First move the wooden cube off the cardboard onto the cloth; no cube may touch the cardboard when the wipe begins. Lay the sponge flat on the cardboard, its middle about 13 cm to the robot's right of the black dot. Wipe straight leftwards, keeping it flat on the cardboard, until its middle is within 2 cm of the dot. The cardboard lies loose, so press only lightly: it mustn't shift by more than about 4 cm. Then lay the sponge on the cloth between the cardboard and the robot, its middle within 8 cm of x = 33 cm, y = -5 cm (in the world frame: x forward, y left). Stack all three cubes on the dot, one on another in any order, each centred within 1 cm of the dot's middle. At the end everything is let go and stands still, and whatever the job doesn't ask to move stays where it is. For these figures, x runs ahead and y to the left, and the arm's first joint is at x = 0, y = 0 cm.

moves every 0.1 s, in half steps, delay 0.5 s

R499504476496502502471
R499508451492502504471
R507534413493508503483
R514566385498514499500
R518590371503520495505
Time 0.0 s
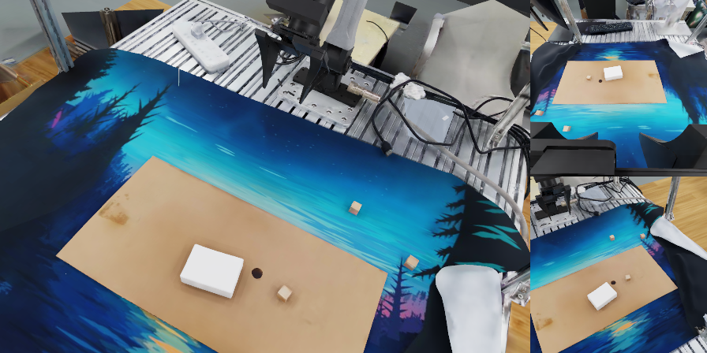C552 R518615386465569437413500549075

R516592367503528495500
R510580365499532497500
R508570364496536502500
R507568361494536501500
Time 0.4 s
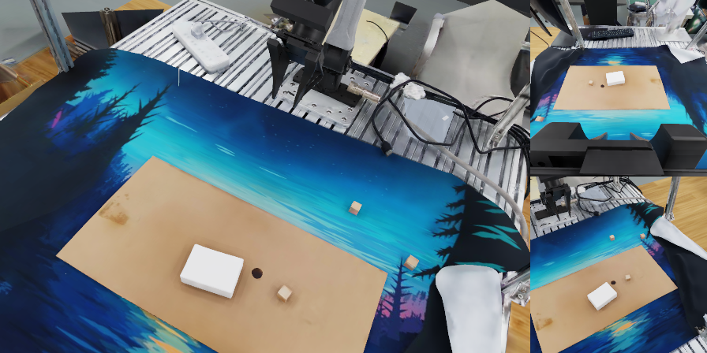C552 R520616378463567435413500549042

R509574362494536501500
R510578365496534499500
R511582371497532501500
R513578389500528500500
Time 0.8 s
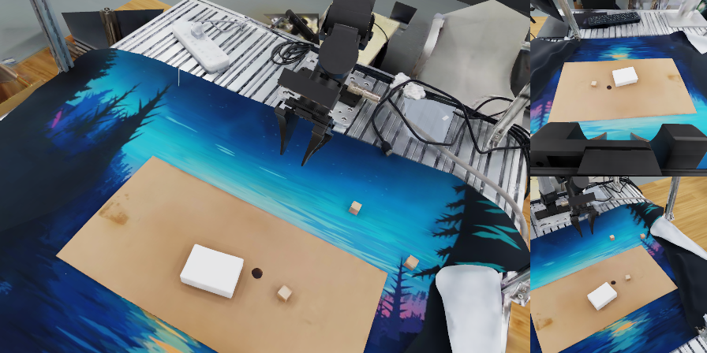C552 R525633357461572442416499555042

R512576412504524501500
R510564449508518498500
R505556474510514499500
R502546501513510499500
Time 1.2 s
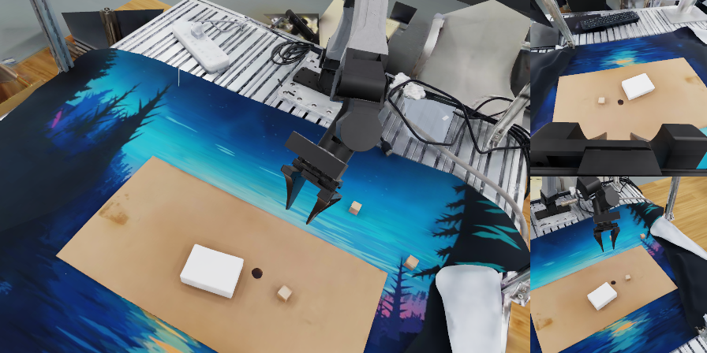C552 R528644333453570446424500566042

R501540513514508500500
R502538518514504500500
R503538517512504500500
R503540517512502500500
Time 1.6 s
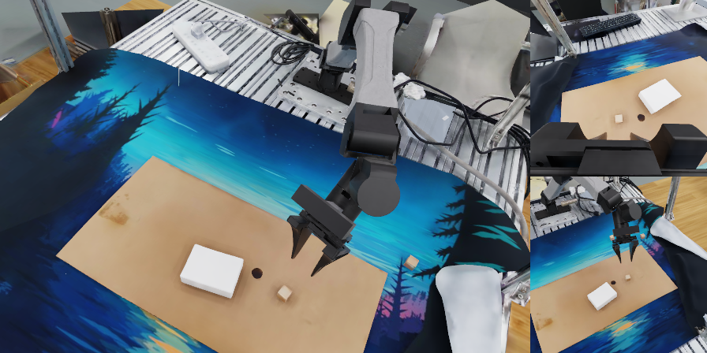C552 R530651315449567447430504572042

R505540515512502500500
R506538516513502499500
R505534515510500499500
R502520511507500500500
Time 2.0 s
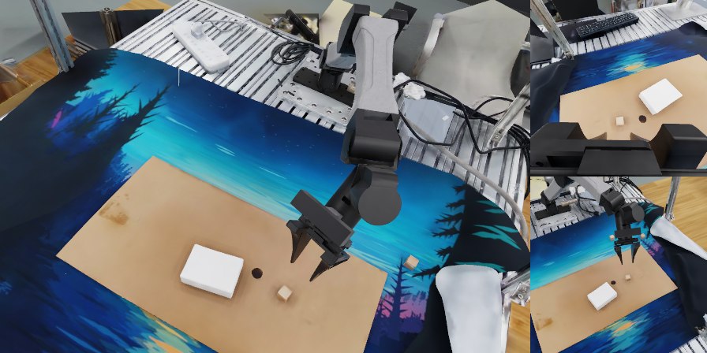C552 R529651314447568449432503574042

R499504504
R498496499
R499494497
R499496497
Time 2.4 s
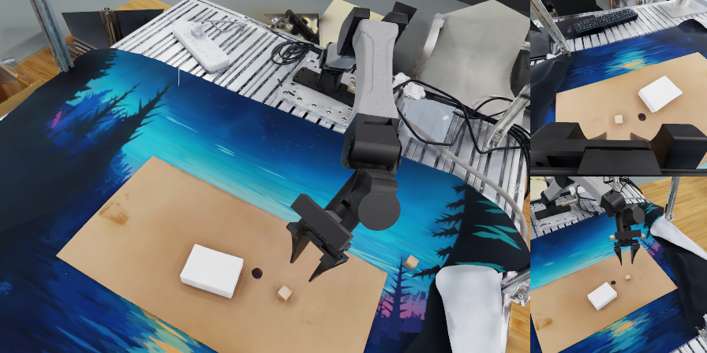C552 R530655315447569451433501574042

R499496497
R499496497
R499496497
R499496497
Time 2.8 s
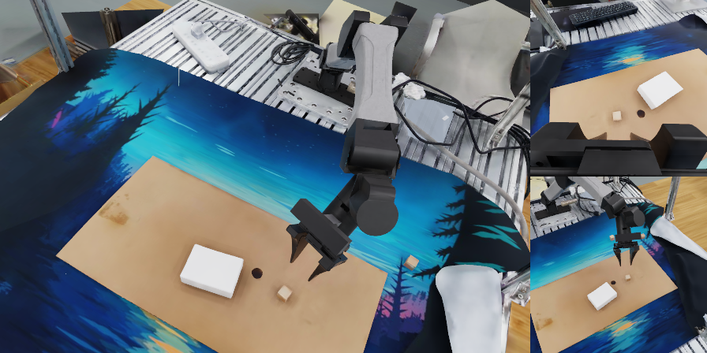C552 R530657316447570453433499574042

R499496497
R499496497
R499496497
R499496497
R499496497
R499496497
R499496497
R499496497
R490502486497498501500
R482508476496494499500
R471520467496486499500
R466536464498480499500
R463544469501480498500
R467544471503480499500
R478538476501484498500
R488530478498486499500
R494526484498490499500
R494524487498492499500
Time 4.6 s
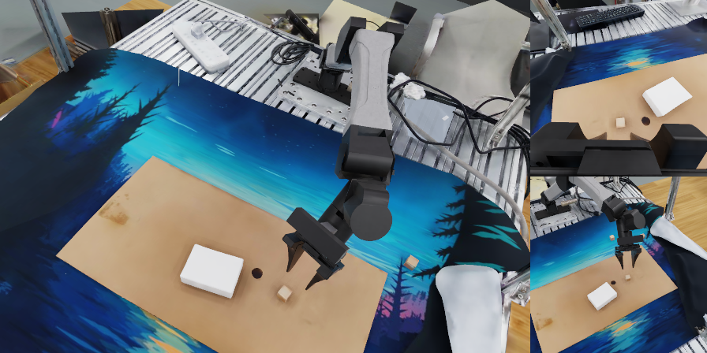C552 R528658312449569449430500571042

R493522493
R493518496
R492514497
R491514499
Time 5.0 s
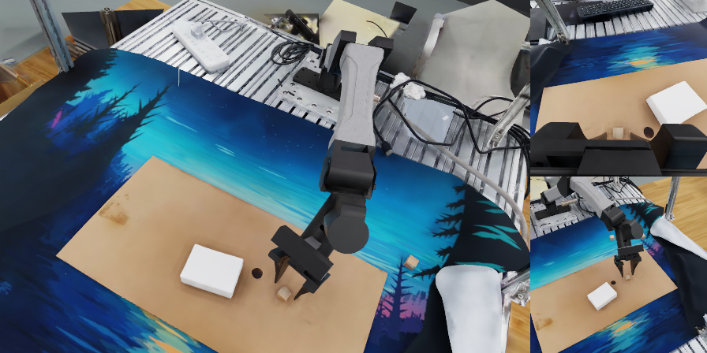C552 R524665309452571448425498566042

R493516500
R493516500
R493514500
R494510501
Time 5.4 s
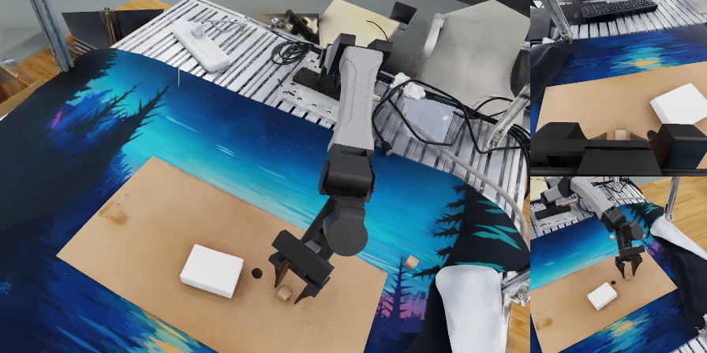C552 R524666308453570446424499564042

R499504502
hold
hold
hold
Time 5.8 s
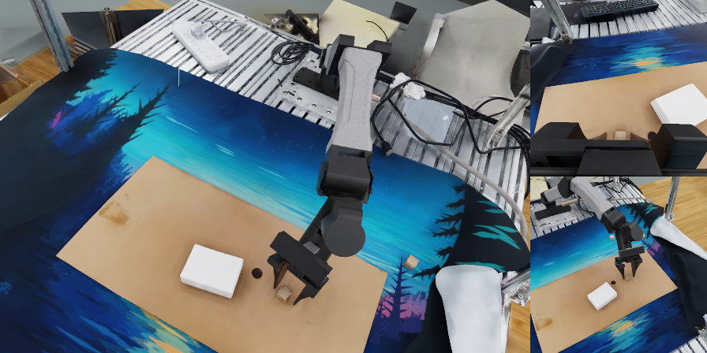C552 R524667308454570446423499564042

hold
hold
R502500501500500500460
R502500501500500500460
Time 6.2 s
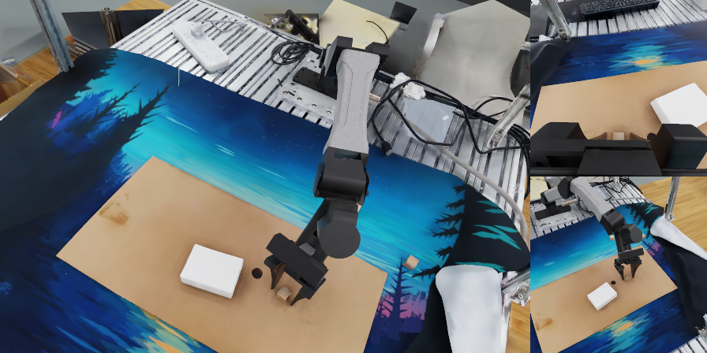C552 R523668308454570446423499564042

R502500501500500500469
R502500501500500500484
R502500501500500500485
R501500503503500499485
R501482503
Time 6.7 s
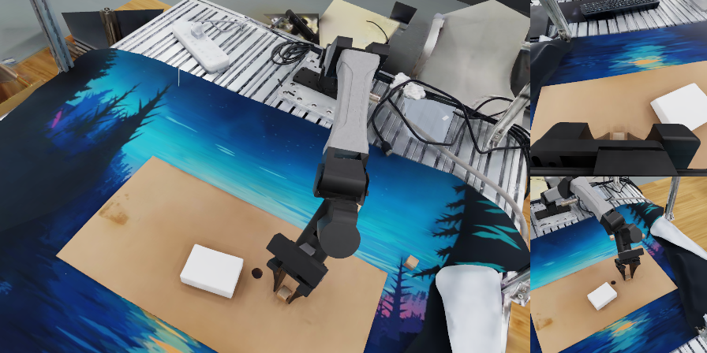C552 R523668308454570446423500564024

R502464504
R506422509496496499490
R510384511487494501490
R525382553486488503490
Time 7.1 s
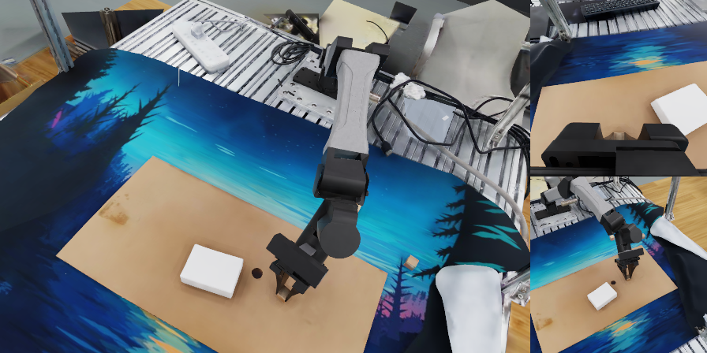C552 R523668308454570445423500564016

R538384585486484503490
R546416612488480504490
R551444608485476505490
R557472602483474503490
R560484599483474503490
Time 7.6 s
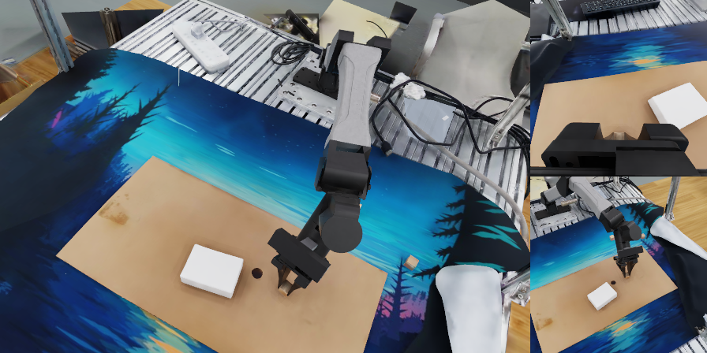C552 R524664311456572446422499563016

R552498577484478502490
R543506562482482502490
R527512525484486502490
R517520507487490501490
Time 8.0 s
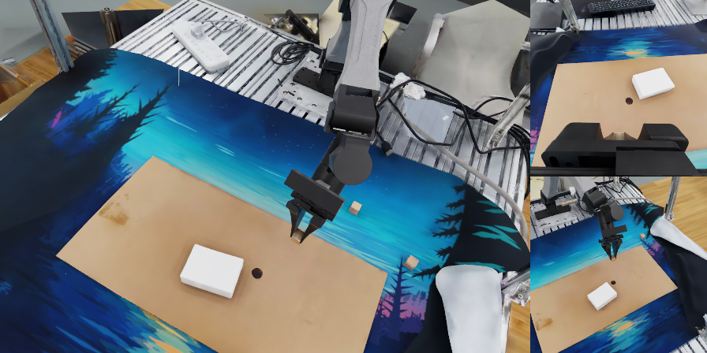C552 R529656331459572444418498557016

R508508481486494503490
R505504474484496502490
R504508479490496501490
R505518489
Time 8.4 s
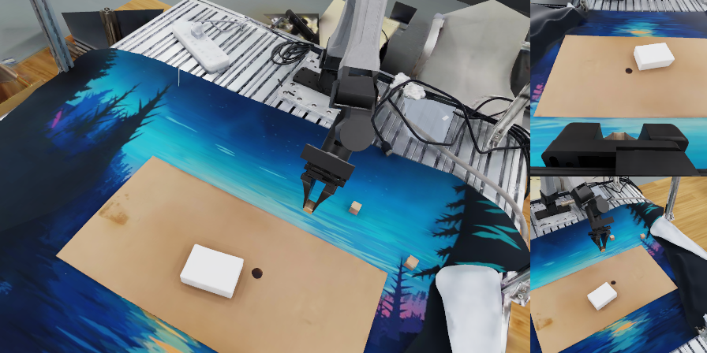C552 R538662352466573441412498548016

R505514492
R504508493
R504500491
R503496488
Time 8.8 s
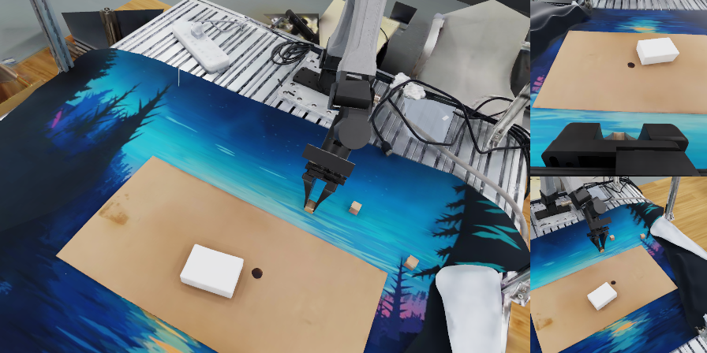C552 R539666355467571438411499545016

R504498491
R503498492
R503498492
R502498494
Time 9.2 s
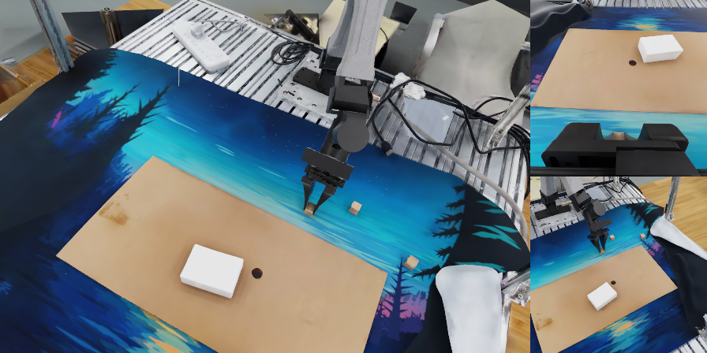C552 R540669355468571437411500545016

R502498494
R502496494
R501496496
R501496496
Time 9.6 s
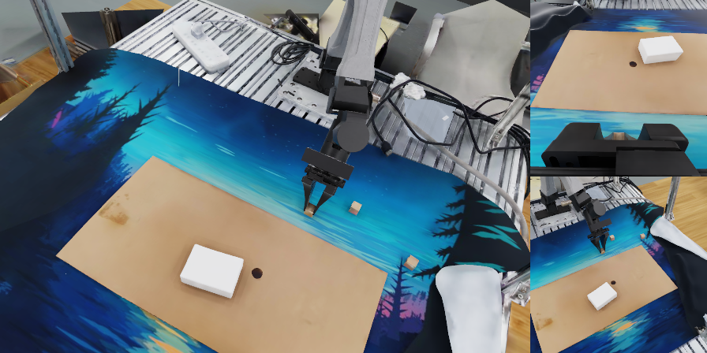C552 R540668355468570436411500545016

R498496496
R498496496
R499496497
R499496497
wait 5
R500500500502500501531
R500500500502500501531
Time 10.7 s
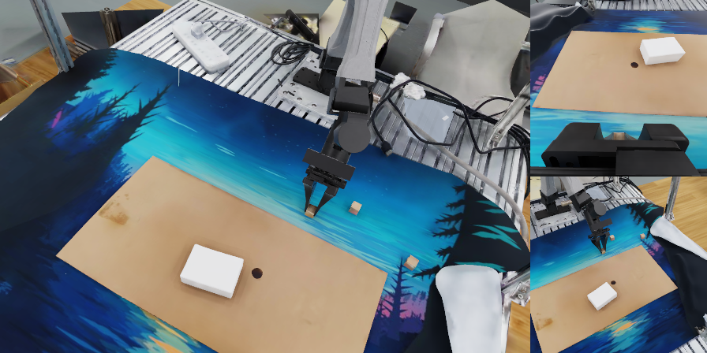C552 R540668354469570436410500544016

R499500502502500501528
R499504504503500499508
R499506504
R501506506
R499504504
R502486508
R502468511
